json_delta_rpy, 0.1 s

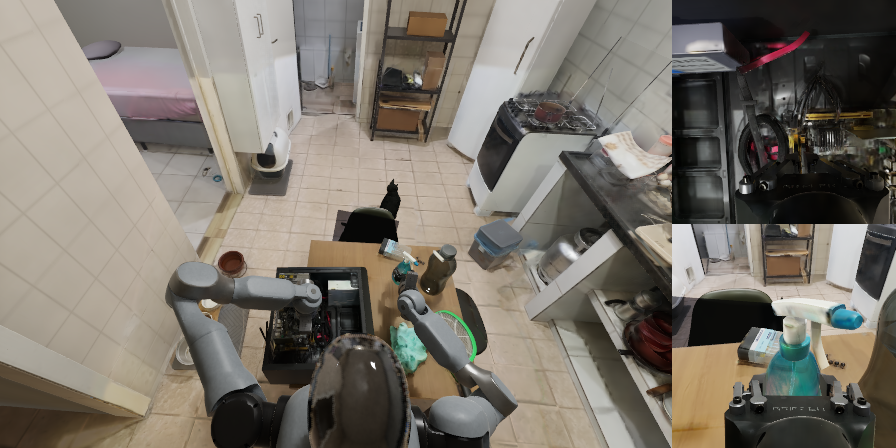R 667 -253 137, 86 -11 -51, -13 -99 -1, 60. L 361 143 83, -1 -2 -100, -9 100 -2, 8. Camera -89 33 1241, 67 3 -74, 6 -100 2

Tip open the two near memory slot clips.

{"right": {"position": {"x": 1.2, "y": -1.1, "z": -0.3}, "rotation": {"roll": -0.4, "pitch": -0.2, "yaw": -0.3}, "grip": 0.20}, "left": {"position": {"x": -1.4, "y": -0.2, "z": -0.7}}}
